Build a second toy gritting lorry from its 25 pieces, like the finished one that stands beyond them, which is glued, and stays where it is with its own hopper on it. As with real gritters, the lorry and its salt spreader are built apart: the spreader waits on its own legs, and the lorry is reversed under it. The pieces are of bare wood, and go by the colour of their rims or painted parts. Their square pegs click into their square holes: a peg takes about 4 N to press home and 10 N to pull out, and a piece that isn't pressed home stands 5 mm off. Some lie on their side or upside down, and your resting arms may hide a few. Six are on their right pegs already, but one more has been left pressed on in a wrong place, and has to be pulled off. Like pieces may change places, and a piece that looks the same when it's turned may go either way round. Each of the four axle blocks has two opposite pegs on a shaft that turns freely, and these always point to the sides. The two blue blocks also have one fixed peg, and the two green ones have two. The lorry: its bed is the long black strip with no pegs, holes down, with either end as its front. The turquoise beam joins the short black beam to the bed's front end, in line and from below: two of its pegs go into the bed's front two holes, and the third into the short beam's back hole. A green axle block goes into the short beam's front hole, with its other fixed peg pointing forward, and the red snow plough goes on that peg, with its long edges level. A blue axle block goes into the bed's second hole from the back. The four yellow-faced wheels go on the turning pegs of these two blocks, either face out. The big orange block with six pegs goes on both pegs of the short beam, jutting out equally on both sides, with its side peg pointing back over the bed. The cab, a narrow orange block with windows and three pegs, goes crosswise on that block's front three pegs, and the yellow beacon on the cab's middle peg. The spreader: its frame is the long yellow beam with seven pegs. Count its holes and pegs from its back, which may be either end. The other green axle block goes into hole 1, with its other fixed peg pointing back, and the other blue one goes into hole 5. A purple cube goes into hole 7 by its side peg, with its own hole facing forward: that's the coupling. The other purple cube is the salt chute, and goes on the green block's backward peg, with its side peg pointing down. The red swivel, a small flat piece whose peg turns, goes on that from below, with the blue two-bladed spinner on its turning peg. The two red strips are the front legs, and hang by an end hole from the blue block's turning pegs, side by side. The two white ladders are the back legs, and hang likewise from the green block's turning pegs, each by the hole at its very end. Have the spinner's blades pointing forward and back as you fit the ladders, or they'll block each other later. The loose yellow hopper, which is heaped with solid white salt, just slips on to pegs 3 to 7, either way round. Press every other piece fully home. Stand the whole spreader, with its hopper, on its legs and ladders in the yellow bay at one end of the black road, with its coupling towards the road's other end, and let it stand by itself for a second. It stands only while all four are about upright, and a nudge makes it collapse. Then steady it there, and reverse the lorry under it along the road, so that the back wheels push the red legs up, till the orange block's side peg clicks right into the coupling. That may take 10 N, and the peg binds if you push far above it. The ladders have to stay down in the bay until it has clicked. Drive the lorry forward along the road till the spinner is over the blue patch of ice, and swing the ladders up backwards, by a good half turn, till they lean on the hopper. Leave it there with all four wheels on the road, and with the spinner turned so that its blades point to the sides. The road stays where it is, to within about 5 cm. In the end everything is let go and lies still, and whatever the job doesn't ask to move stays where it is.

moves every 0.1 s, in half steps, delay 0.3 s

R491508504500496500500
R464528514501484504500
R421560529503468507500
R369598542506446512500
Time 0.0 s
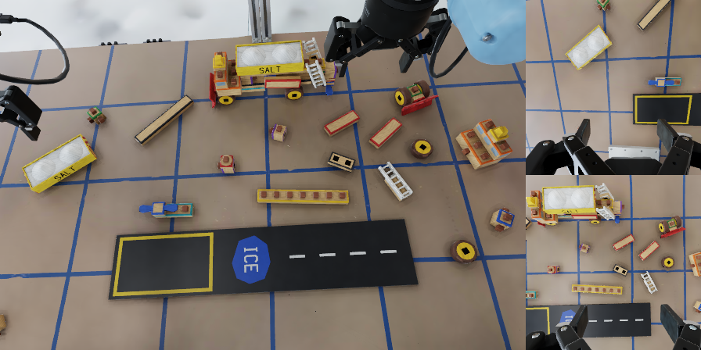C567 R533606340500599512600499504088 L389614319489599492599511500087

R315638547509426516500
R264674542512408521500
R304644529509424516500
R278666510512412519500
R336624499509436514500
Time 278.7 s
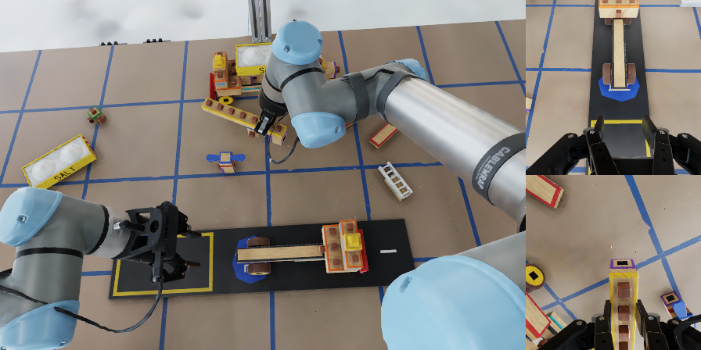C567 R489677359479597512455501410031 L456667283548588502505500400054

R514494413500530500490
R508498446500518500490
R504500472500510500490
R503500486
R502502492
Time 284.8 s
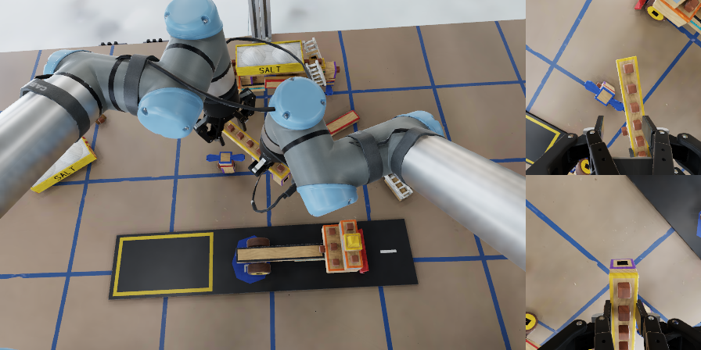C567 R492674336483597518432501427031 L471663347503600499580498560054

L508504510500490502500
L503502505
hold
hold
hold
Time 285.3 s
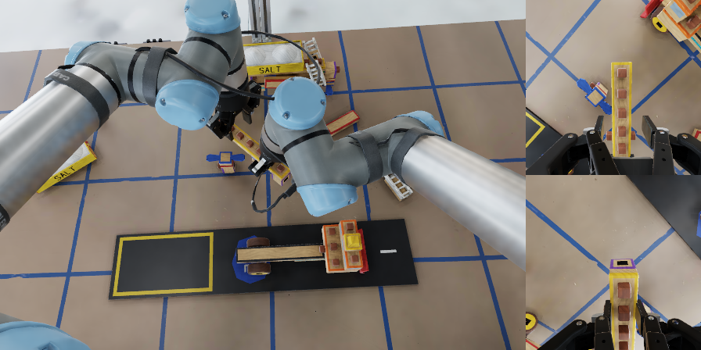C567 R492674336483597518432501427031 L474665351500600500569500573054

hold
L500502500
L500506500
L500510500
L500516500
L498522500
L499526498
L499526498
L498522500
L498520500
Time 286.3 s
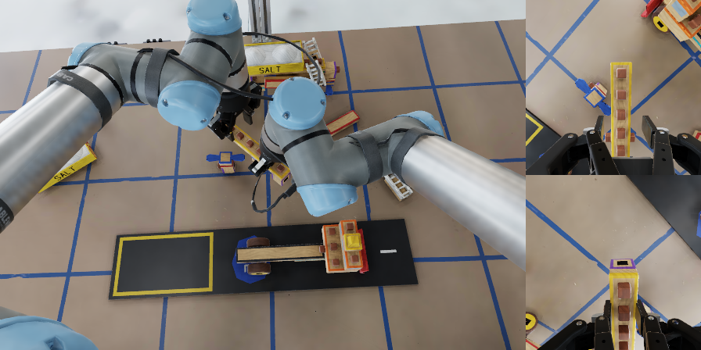C567 R492674336483597518432501427031 L475666352500600499568501573054

L498518500500498498500
L498518500
L498518500
L500514500
L500514500
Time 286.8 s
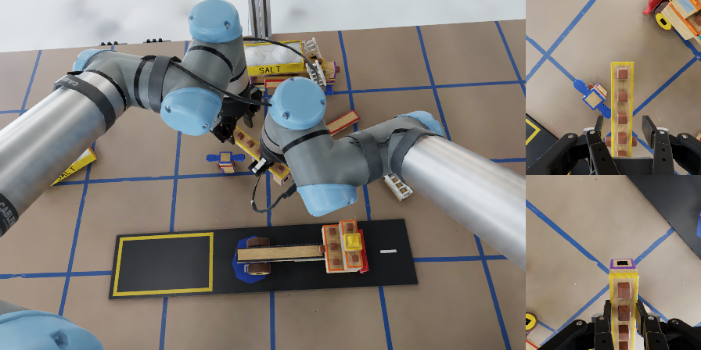C567 R492674336483597518432501427031 L475669352500600499568501573054

L500512500
L500512500
L498512500
L498512500
L498510500
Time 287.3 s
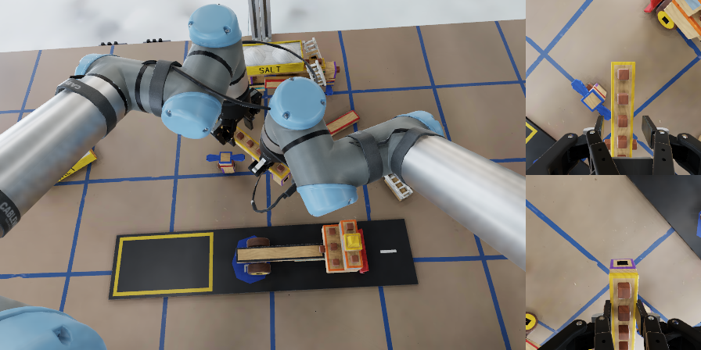C567 R492674336483597518432501427031 L475671352500600499568500574054

L498510500
L498508500
L500508500
L500508500
L500508500
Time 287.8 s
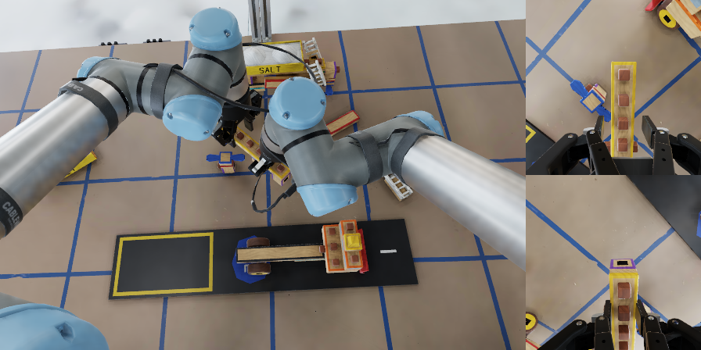C567 R492674336483597518432501427031 L475673352501600499568500574054

L500510500
L500510500
L500510500
L498510500
L498508500
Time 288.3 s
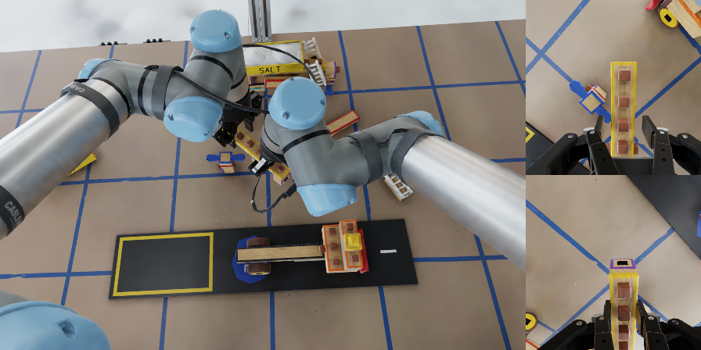C567 R492674336483597518432501427031 L475674352501600499568500574054

L498506500500500500460
L498504500500500500460
L500502500500500500460
hold
L500500500500500500462
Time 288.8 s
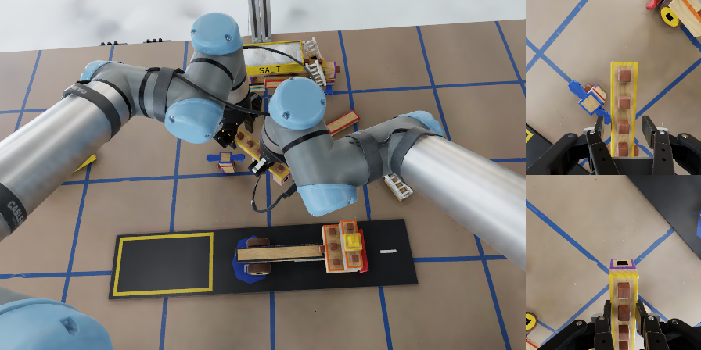C567 R492674336483597518432501427031 L475675352501600499568500574054

L500500500500500500469
L500500500500500500469
L500500500500500500469
hold
hold
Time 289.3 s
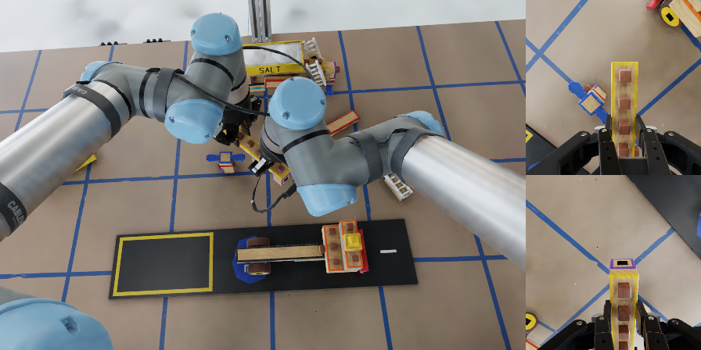C567 R492674336483597518432501427031 L475675352501600499568500574032

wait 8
R500500500500500500520
R500498500500500500520
R500496498500500500520
R502492499500500500520
R503484497500500500518
R505476495
R505468495
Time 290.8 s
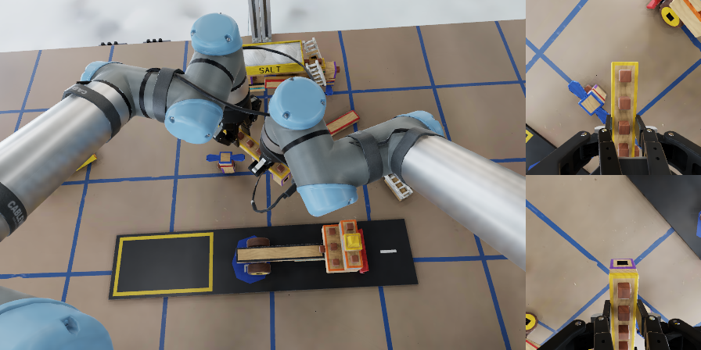C567 R492674336483597518432501427041 L475675352501600499568500574032

R508462494
R508458494
R508458494
R507460496
R507464496
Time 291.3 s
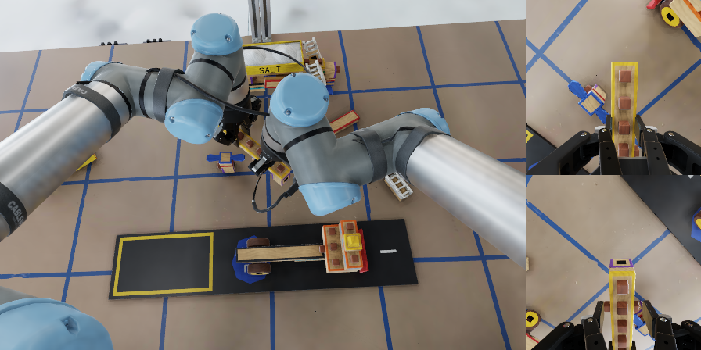C567 R492671335483597517432501427051 L475675352501600499568500574032

R505470497
R505476497
R502484499
R502490500
R502494500
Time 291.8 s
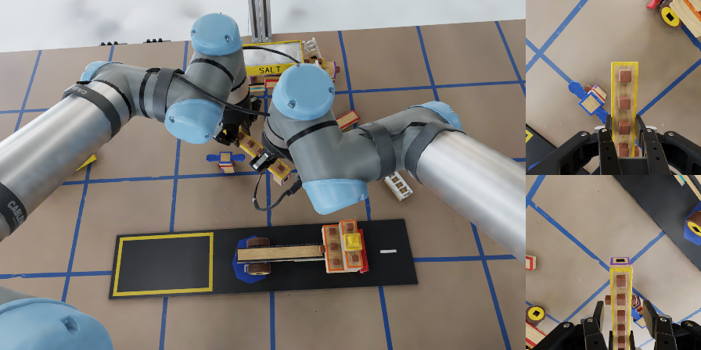C567 R493665334483597517432501427051 L475675352501600499568500574032

hold
hold
hold
hold
hold
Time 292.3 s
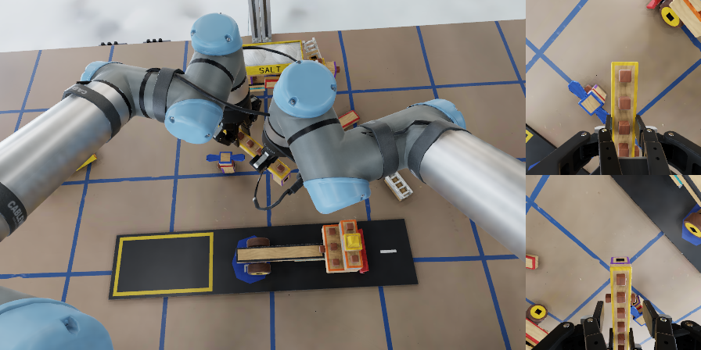C567 R493664334483597517432501427051 L475675352501600499568500574032

hold
L488492506500494500490
L457472517500478500490
L410444533500454500490
L360412546500430502490
L318384552501408502490
L291370550501396502490
L331394537502416500490
L334396527502418500490
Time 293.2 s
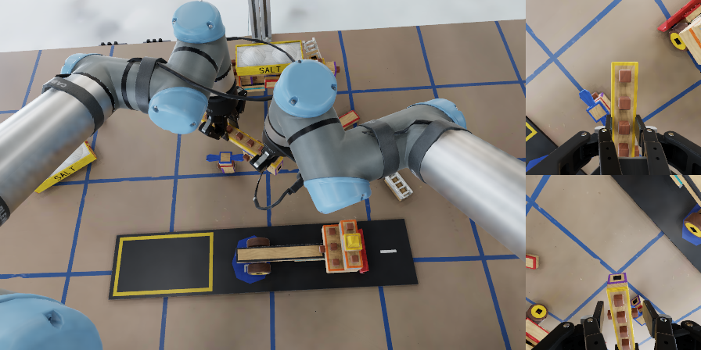C567 R494663334483597518432501427051 L468672354500600499559501581032

L352408517500426500490
L376422510500438500490
L412444506500456500490
L446464502500472500490
L471478500500486500490
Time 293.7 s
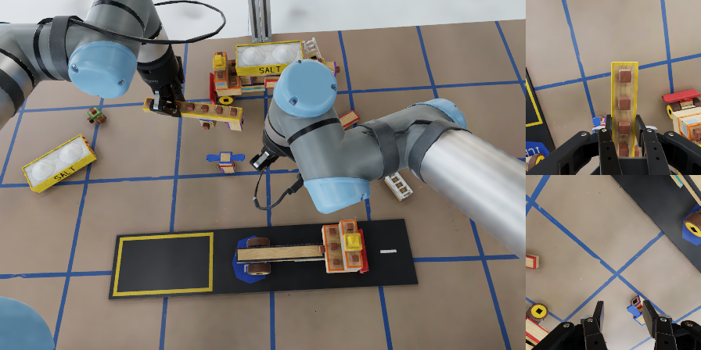C567 R494663334483597518432501427051 L439654361500600499512501599032

L486488499502494500490
L494492501
L496494499
hold
hold
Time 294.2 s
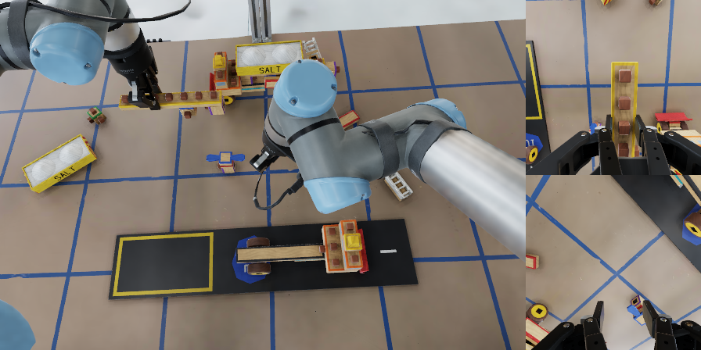C567 R494663334483597518432501427051 L431649361500600499497501600032

hold
hold
hold
L488508516498494500490
L452528557498478500490
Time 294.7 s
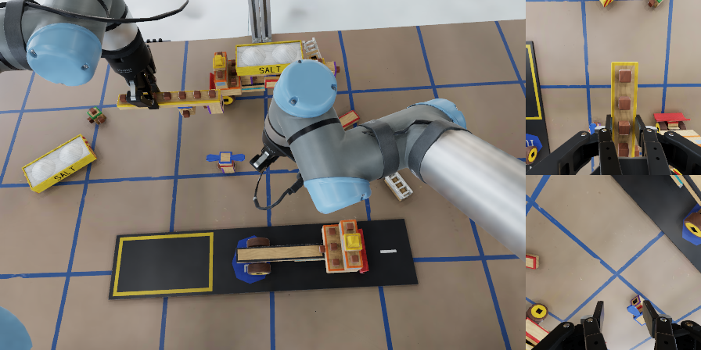C567 R494663334483597518432501427051 L430648361500600500497500600032

L398560612498454500490
L334600665498428500490
L352590642500438500490
L307618660500422500490
L352594618500442500490
L312620629500430500490
L288640625500424502490
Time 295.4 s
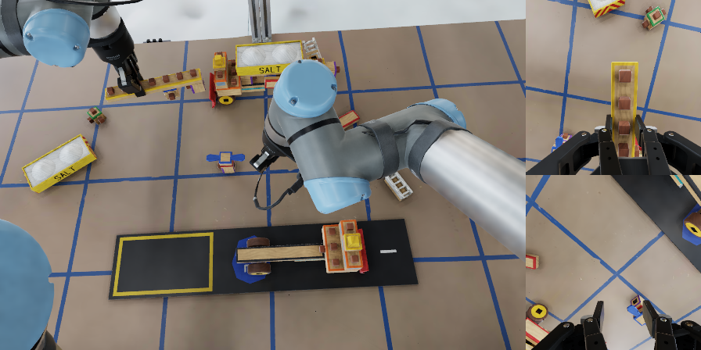C567 R494664334483597518432501427051 L417655375500600500477500597032

L325618599500438500490
L322622586500438500490
L356600563500452500490
L398574542498466500490
L434550526498478500490
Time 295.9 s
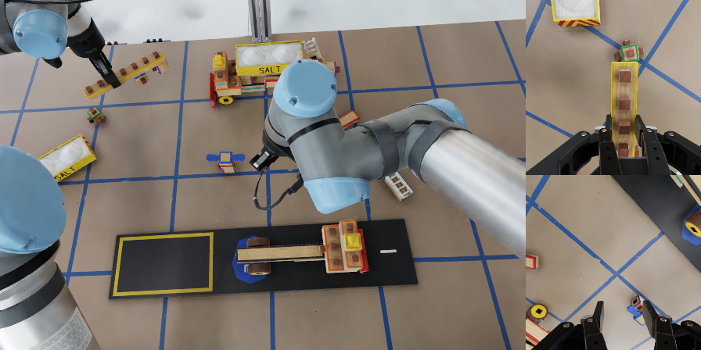C567 R494664334483597518432501427051 L390672395499600500444500583032

L466528515498488500490
L484516507498494500490
L493510503
L498508501
L498506500
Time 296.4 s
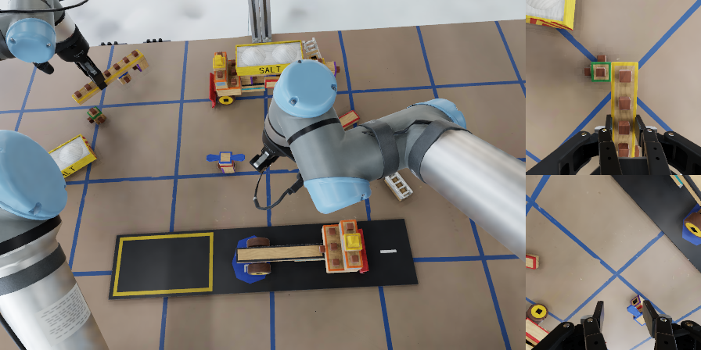C567 R494664334483597518432501427051 L373683402499600500429500570032

L500504500
hold
hold
hold
hold
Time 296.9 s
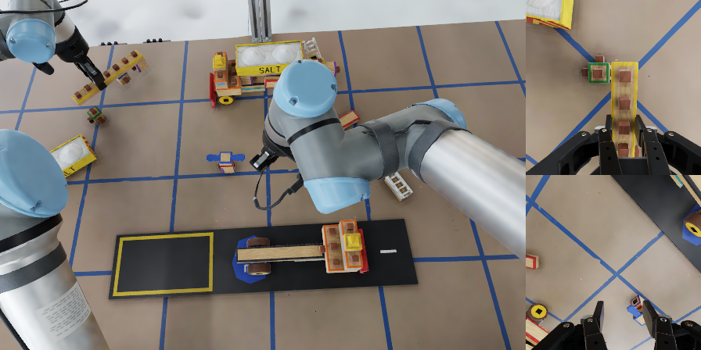C567 R494664334483597518432501427051 L372685403500600499428500569032

L515504487
L539514464
L553518451
L546510459
L533506471
L518502484
L510498492
L505496497
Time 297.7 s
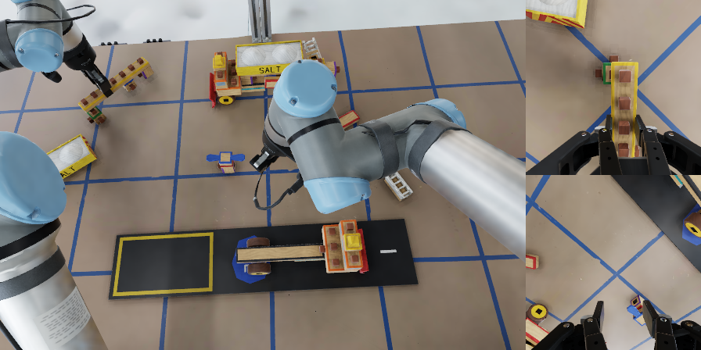C567 R494664334483597518432501427051 L376687398500600498428501569031

L502496499
L500496500
hold
hold
hold
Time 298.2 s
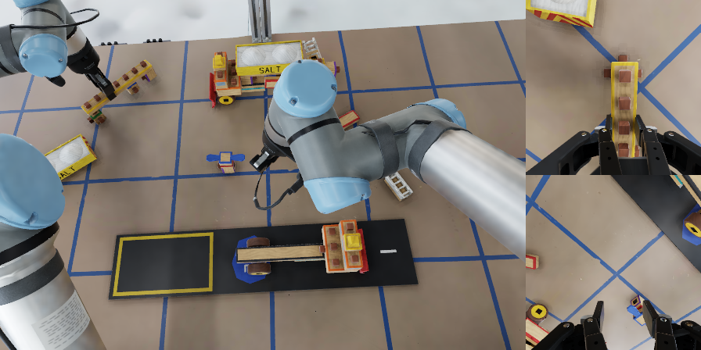C567 R494664334483597518432501427051 L378688396500600499428501569031

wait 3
L500504500
L500506500
L500508500
L500510500
L500512500
L500512500
L500510500
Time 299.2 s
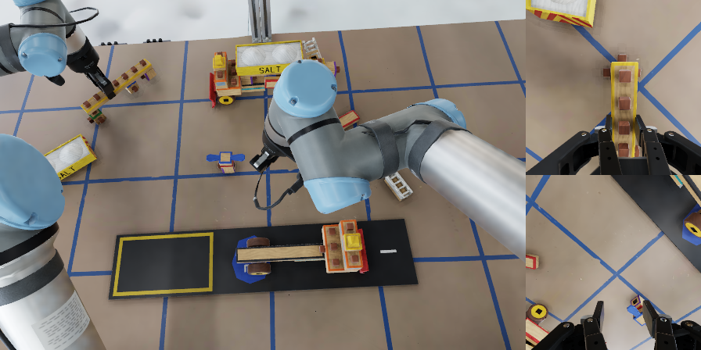C567 R494664334483597518432501427051 L378687396499600499428500569032

L500512500
L500512498
L500512498
L500514498
L500512498
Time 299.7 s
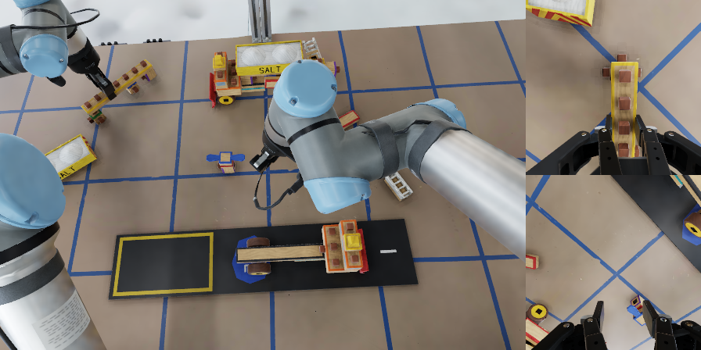C567 R494664334483597518432501427051 L378688397499600499428500569032

L500510498
L500508498
L500506498
L500504498
hold
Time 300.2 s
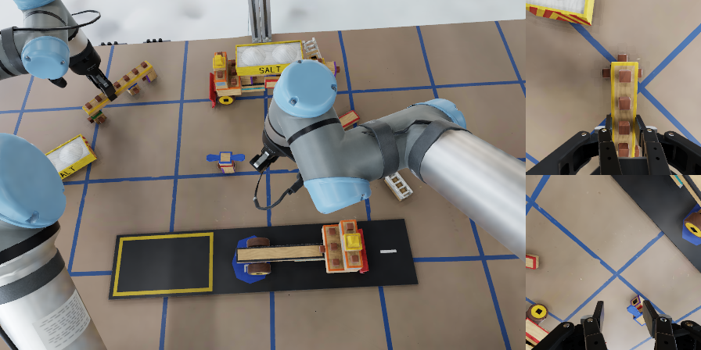C567 R494664334483597518432501427051 L378689397499600499428500569032

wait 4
L500502500
L500504500
L500506500
L500506500500500498490
L500508500
L500508500
L500510500
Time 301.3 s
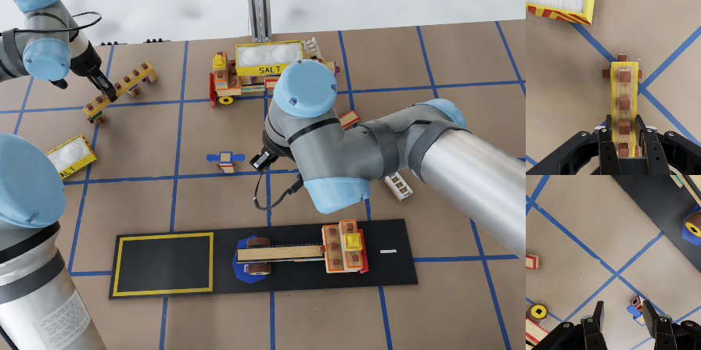C567 R494664334483597518432501427051 L378690396500600499428500569032

L500510500
L500510500
L500508500
L500506500
L500506500
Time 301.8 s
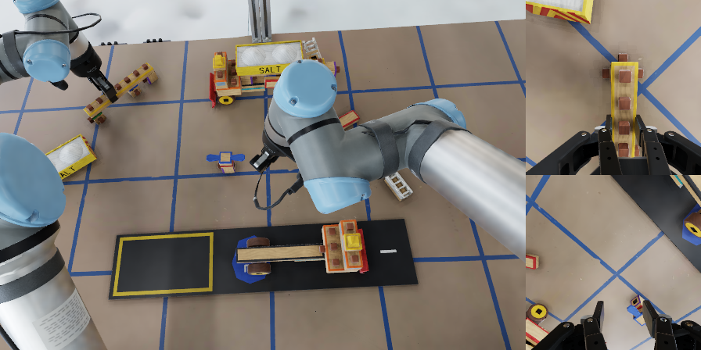C567 R494664334483597518432501427051 L378691396500600499428501569032

L500506498
L500506498
L500506498
L500506498
L500506498
L500506498
L500506498
L500506498
L500506498
L500506498
L500506498
L500506498
R498502501500502500500 L500504498
R495502503502506499500 L500502498
R489506504504516499500 L500496498
R485508505505526497500 L500490498
R478512507507538497500 L500480498
R472514508509548496500 L500472498
R467516511511556496500 L500462500
R464516512513562497500 L499454504
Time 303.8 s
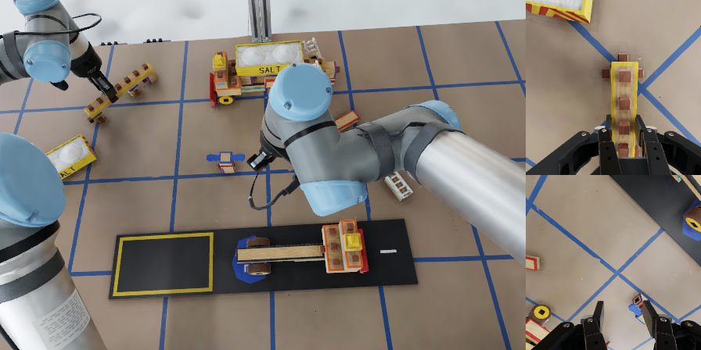C567 R493664334484597520428503431051 L378691396500600499428501569032

R462518514513564497500 L499456504
R462518514513566497500 L500458502
R462518514513566497500 L500466502
R462518514513566495500 L500470502
R462518512513566495500 L500478502
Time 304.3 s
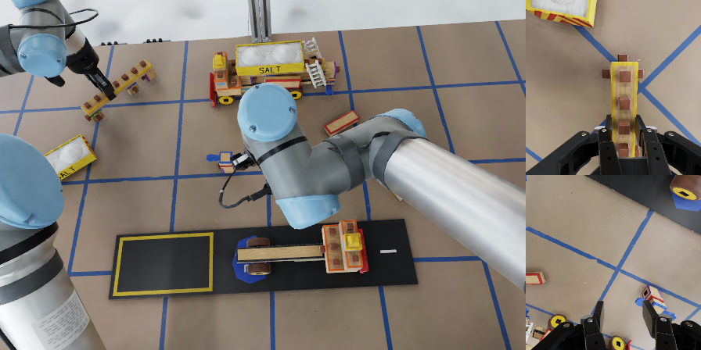C567 R488667336494596528411507455051 L378687396501600499428501569032

R460518511513566495500 L500484502
R460518511513566495500 L500486502
R460518511513566495500 L500488502
R462518512513566495500 L500490502
R463518510513568495500 L500494502
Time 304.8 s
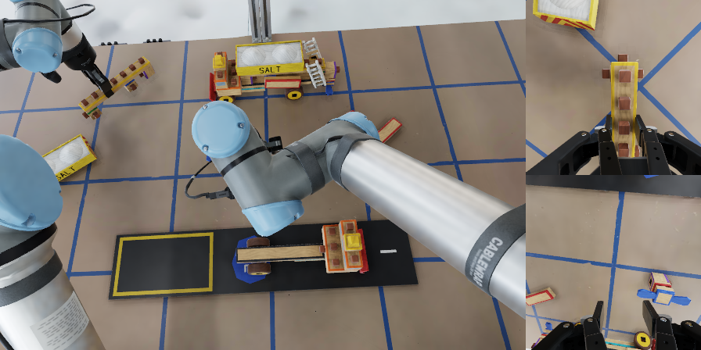C567 R483669337507594534401512488051 L378684396501600499428501569032

R463518510513566497500
R463518510513564497500
R463518510513564497500
R463518510513564495500
R463518510513564495500
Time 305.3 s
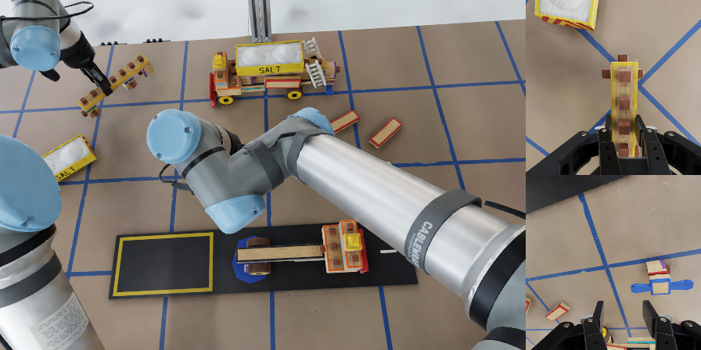C567 R477672339522591536404513524051 L378683396500600499428501569032

R463518510513566495500
R463520510513566495500
R461520509513566495500
R461520507513566495500
R463518508513564495500
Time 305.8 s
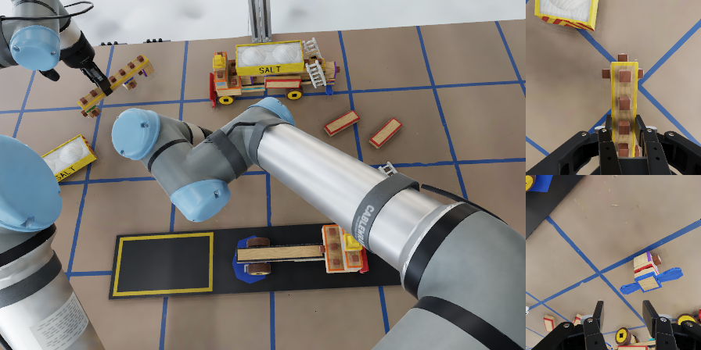C567 R471675341535588532418513555051 L378683396500600499428501569032

R472514506511550496500
R474514506509546496500
R474512504509544496500
R476512505509542496500
R476512505509540498500
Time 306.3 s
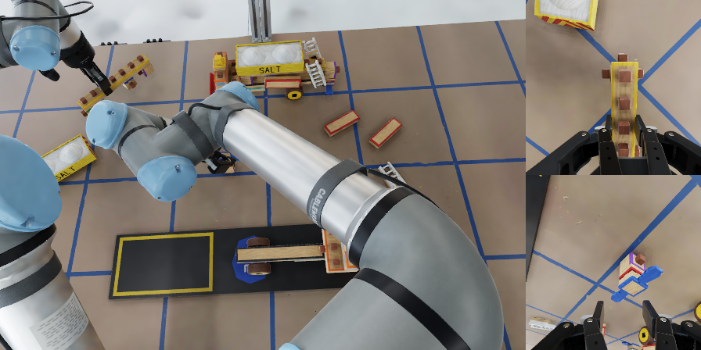C567 R466677342546585524440510580051 L378683397500600499428501569032

R477512503507538497500
R479512503507536497500
R481510502507534497500
R485508503504526499500
R485508501504522499500
